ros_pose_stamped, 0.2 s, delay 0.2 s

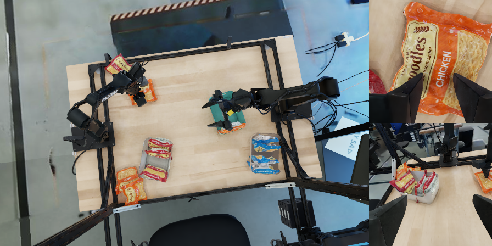R -18 -54 252, -16 91 -37, 98 9 -18, 79. L 189 251 42, 4 -14 -99, -93 -37 2, 35. Camera -209 74 1448, 15 -2 -99, -15 -99 0
right_pose: {position: {x: -0.0176, y: -0.0543, z: 0.2517}, orientation: {x: -0.593, y: -0.579, z: -0.318, w: 0.461}}
right_gripper: {position: 0.0787}
left_pose: {position: {x: 0.1885, y: 0.2505, z: 0.0416}, orientation: {x: 0.827, y: -0.557, z: 0.057, w: 0.048}}
left_gripper: {position: 0.0354}

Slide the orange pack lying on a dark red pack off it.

right_pose: {position: {x: -0.0176, y: -0.0542, z: 0.2518}, orientation: {x: -0.593, y: -0.578, z: -0.318, w: 0.461}}
right_gripper: {position: 0.0797}
left_pose: {position: {x: 0.1888, y: 0.2505, z: 0.0337}, orientation: {x: 0.828, y: -0.556, z: 0.056, w: 0.045}}
left_gripper: {position: 0.0350}
